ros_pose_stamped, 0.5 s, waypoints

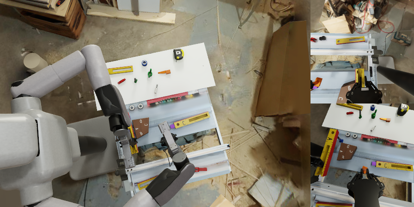R 521 -65 97, -9 49 -87, 99 17 0, 14. L 329 -79 82, 0 -35 -94, -100 -4 1, 11. Camera 460 -84 1135, 4 18 -98, 97 -23 0
right_pose: {position: {x: 0.5207, y: -0.0649, z: 0.0966}, orientation: {x: -0.624, y: -0.738, z: -0.164, w: 0.197}}
right_gripper: {position: 0.0137}
left_pose: {position: {x: 0.3286, y: -0.0792, z: 0.0822}, orientation: {x: 0.709, y: -0.682, z: 0.124, w: 0.127}}
left_gripper: {position: 0.0106}

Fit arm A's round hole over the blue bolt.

right_gripper: {position: 0.0000}
left_pose: {position: {x: 0.3318, y: -0.0775, z: 0.0737}, orientation: {x: 0.711, y: -0.681, z: 0.125, w: 0.120}}
left_gripper: {position: 0.0000}
